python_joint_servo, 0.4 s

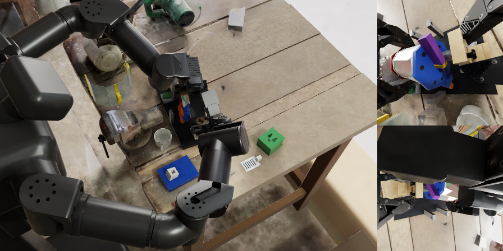R joints -86 -38 98 -88 -56 26 36, 517 -10 63, 8 65 -76, 99 -13 0, 35. L joints -99 15 -116 -86 0 54 -76, 548 124 66, 18 35 -92, -94 34 -5, 72. Camera 103 -640 1211, 27 47 -84, 87 -49 0
right.servo_j([-1.503, -0.667, 1.716, -1.528, -0.980, 0.455, 0.628])
right.gripper.move(0.035)
left.servo_j([-1.721, 0.255, -2.024, -1.493, -0.005, 0.936, -1.322])
left.gripper.move(0.072)

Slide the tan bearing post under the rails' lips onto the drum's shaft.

right.servo_j([-1.503, -0.653, 1.712, -1.522, -0.984, 0.460, 0.621])
right.gripper.move(0.000)
left.servo_j([-1.713, 0.258, -2.014, -1.491, -0.017, 0.938, -1.330])
left.gripper.move(0.031)
